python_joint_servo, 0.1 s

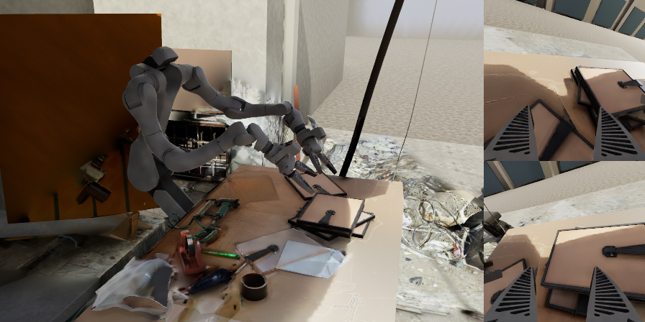R joints -50 -2 -18 -103 57 -61 -45, 675 8 147, 73 26 -63, 11 -96 -27, 105. L joints 44 42 16 -83 -48 51 -21, 703 230 118, 64 -48 -60, -39 -88 28, 118. Camera 972 -1663 854, -32 88 -34, 94 34 0
right.servo_j([-0.876, -0.037, -0.313, -1.797, 0.996, -1.065, -0.794])
right.gripper.move(0.105)
left.servo_j([0.764, 0.732, 0.280, -1.446, -0.835, 0.897, -0.371])
left.gripper.move(0.118)

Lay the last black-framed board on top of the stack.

right.servo_j([-0.881, 0.010, -0.356, -1.793, 0.988, -1.065, -0.830])
right.gripper.move(0.110)
left.servo_j([0.806, 0.789, 0.251, -1.440, -0.842, 0.878, -0.415])
left.gripper.move(0.117)
